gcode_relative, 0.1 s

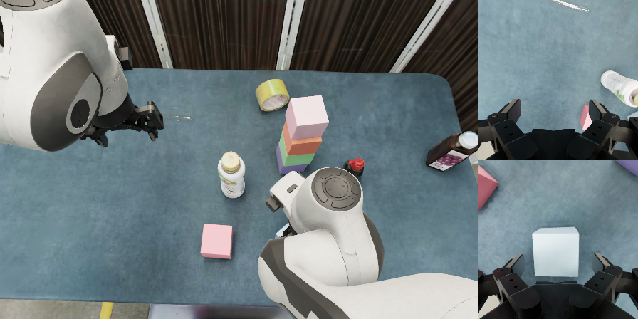R 348 -159 103, 0 0 -100, 67 -74 0, 85. L 477 191 308, -1 2 -100, 18 -98 -2, 85. Camera 206 -26 869, 38 1 -92, 2 -100 0

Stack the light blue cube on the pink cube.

T1 G91 G1 X0.0 Y0.0 Z0.0 A0.0 B0.0 C0.0 S85.0
T2 G91 G1 X-0.5 Y-0.3 Z-0.3 A0.0 B0.2 C0.1 S84.7
